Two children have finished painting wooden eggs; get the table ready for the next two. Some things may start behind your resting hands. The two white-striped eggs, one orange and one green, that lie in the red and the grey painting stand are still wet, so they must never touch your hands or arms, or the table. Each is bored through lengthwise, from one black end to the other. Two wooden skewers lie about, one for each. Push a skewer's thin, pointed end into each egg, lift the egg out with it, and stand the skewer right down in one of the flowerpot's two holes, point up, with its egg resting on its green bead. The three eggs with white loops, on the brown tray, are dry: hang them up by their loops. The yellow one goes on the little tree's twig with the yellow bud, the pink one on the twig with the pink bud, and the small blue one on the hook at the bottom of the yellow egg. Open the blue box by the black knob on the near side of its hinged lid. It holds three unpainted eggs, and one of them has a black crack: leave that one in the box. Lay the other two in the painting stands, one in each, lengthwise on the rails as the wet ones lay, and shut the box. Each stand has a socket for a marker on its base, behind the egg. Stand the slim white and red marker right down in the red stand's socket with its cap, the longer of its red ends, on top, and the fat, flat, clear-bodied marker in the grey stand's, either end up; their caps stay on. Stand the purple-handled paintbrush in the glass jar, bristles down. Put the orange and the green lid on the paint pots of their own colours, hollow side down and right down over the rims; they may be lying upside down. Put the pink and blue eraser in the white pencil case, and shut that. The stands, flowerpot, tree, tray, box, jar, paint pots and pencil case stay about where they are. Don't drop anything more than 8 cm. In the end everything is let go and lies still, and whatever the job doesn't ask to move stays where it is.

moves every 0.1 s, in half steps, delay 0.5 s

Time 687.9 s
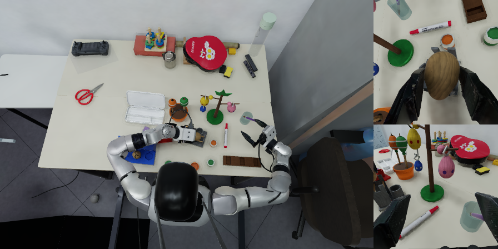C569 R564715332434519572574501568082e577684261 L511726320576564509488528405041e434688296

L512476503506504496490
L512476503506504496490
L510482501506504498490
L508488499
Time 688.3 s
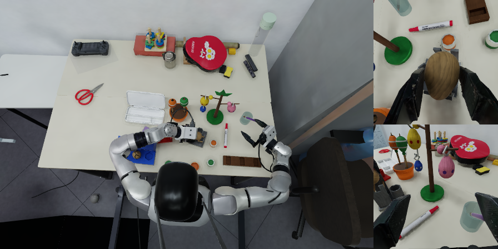C569 R564715332434519572574501568082e577684261 L512727321575565508491523403041e436688297

L504494500
hold
hold
hold
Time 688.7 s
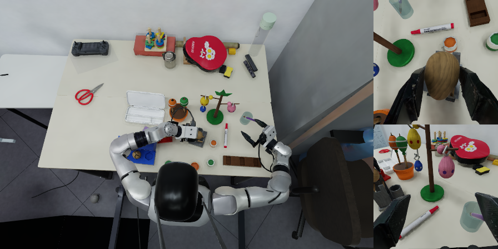C569 R564715332434519572574501568082e577684261 L513725322576565509490525404041e436688298

L500506500
L500512500
L500518500
L500522500500498500490
L498526500
L498524500
L498524500
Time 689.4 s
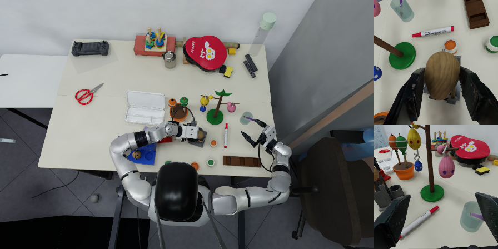C569 R564715332434519572574501568082e577684261 L514724322576564508489526404041e436687298

L498524502
L498524500
L496518500
L496520500
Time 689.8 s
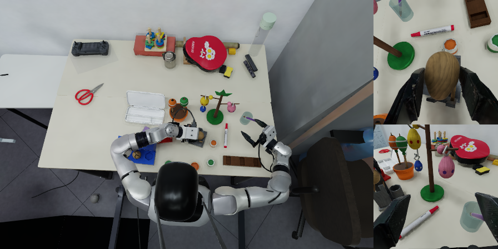C569 R564715332434519572574501568082e577684261 L514726322577563509490526404041e437689298

L496522500
L496520500498498500517
L498512498498500500517
L498508498498500500515
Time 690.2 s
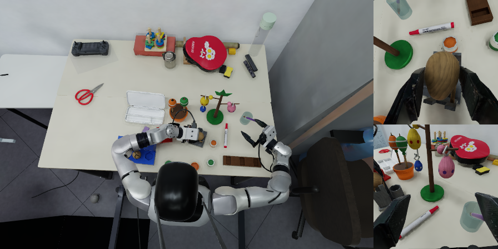C569 R564715332434519572574501568082e577684261 L514729322577563509490526404041e437690298

L498508498
L496508498
L496510498
L498508498
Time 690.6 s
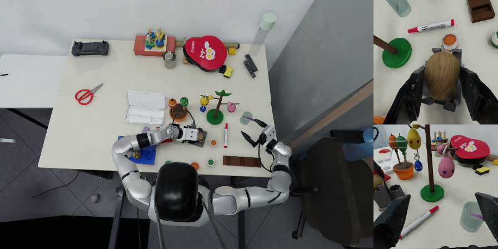C569 R564715332434519572574501568082e577684261 L514731322577563509490526404048e437691298

L498506500
hold
hold
hold
